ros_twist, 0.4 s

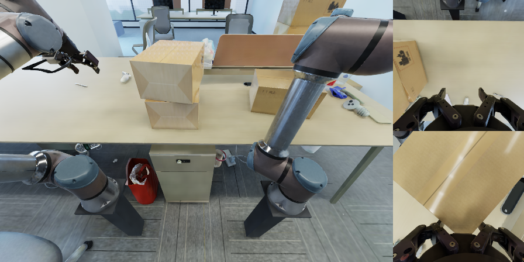R 569 -659 135, 0 0 -100, 89 46 0, 87. L 376 476 247, 47 0 -89, -1 100 -1, 88. Camera -278 -18 514, 72 1 -69, 1 -100 0

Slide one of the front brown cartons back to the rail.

right_twist: {linear: {x: -0.050, y: 0.023, z: -0.001}, angular: {x: -0.01, y: 0.00, z: -0.13}}
right_gripper: {position: 0.088}
left_twist: {linear: {x: 0.000, y: 0.000, z: 0.000}, angular: {x: 0.00, y: 0.00, z: 0.00}}
left_gripper: {position: 0.088}
